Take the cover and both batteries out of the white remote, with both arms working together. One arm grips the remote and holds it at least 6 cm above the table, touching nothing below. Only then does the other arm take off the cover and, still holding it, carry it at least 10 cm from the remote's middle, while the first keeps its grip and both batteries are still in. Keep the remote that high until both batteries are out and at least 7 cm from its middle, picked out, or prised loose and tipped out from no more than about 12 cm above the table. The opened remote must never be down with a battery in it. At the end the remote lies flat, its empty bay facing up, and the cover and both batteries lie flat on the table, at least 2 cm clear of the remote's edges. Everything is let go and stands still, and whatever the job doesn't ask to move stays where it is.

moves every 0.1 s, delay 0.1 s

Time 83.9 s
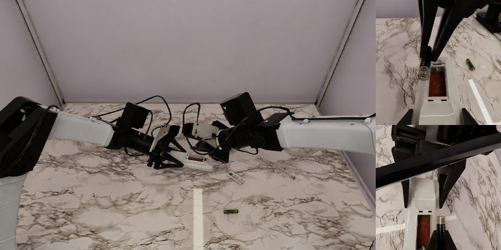C542 R508634377434565537516464592009 L499645376591538486486498401051

R536504462483500499493
R536506461482500500493
R531511465483499499493
R529525469483499498493
R526531474485499499493
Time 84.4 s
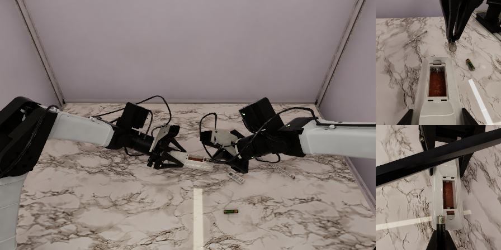C542 R520637367434570527516478596009 L499645376591538486486498401051

R525534478486499499493
R523535482488499500493
R519531487491498502493
R518534489491498502493
R515539490492497502493 L500514500
